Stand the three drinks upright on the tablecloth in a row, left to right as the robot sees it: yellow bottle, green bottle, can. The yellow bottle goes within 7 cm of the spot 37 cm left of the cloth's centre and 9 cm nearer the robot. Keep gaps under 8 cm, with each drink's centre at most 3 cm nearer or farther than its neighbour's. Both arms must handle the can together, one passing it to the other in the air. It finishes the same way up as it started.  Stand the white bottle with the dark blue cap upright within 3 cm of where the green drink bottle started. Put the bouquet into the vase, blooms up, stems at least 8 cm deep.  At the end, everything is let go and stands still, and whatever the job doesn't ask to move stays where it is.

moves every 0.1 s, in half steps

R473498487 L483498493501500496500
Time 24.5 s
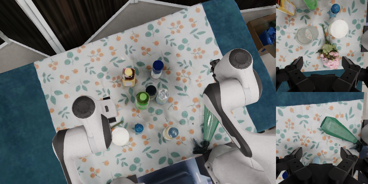C579 R580824320502600500529499404085e612738207 L460824283500600499527499404085e493738171

R446498474501498498500 L467496487501502492500
R425496466 L453494482503502488500
R410496456503498497500 L437492473502504484500
R406494448 L429490468503504482500
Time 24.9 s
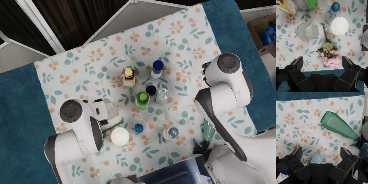C579 R571823317504600501531500405085e612738207 L454824281506600501527500404085e492738170

R408494444503498499500 L424490464501506481500
R430496453 L439490470500506485500
R433498452 L438492471500506485500
R430498449500500500500 L436492472498506484500
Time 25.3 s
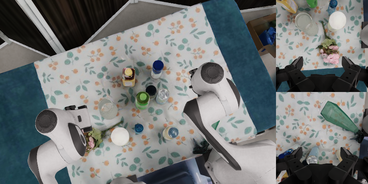C579 R560823312505600503533502405085e613739205 L445822277513599505526501403085e491738169

R419498444 L426494469497506481500
R431498451499500497500 L437498475496506483500
R429496451 L432498475496506483500
R427498450499500497500 L430498475497506481500
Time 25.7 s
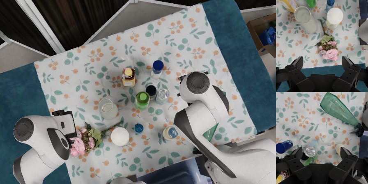C579 R549822305505600506534503406085e614739205 L434820273522597506524501403085e488737172

R418498446 L425496473497508480500
R430500453 L438498478497506481500
R427502452495500496500 L437496480497506481500
R422504452495500496500 L436496481497506480500
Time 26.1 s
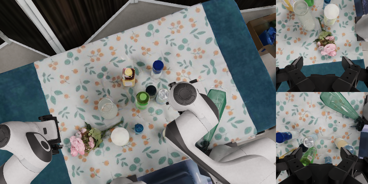C579 R539821299506599508536506407085e614739205 L424819268529595506522500403085e484735176

R413506448493500495500 L431494479499506476500
R425508455493500495500 L441494485500506478500
R421508454493500495500 L447496488499504480500
R418510453493500495500 L454496492498504482500
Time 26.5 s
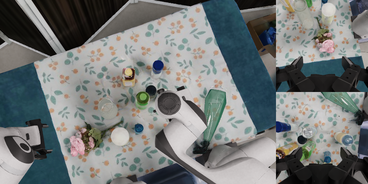C579 R529821293508599510537506407085e611738207 L415818264536593507521499402085e479733182

R408508449493500497500 L457496494500506483500
R423510457493500497500 L465496495500506485500
R420512458493500497460 L478498500500504489500
R415516458493502497460 L491500505499504491500
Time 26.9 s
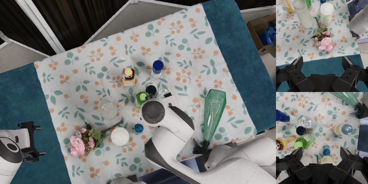C579 R518821288509599510539506408077e607735211 L410818262540591507520498402085e477732187

R405520456495500496460 L501500509499502491500
R420518464495500496468 L505500509499502491500
R417522470497500497483 L503500508500502494500
R414526477497500497494 L503500508500504494500
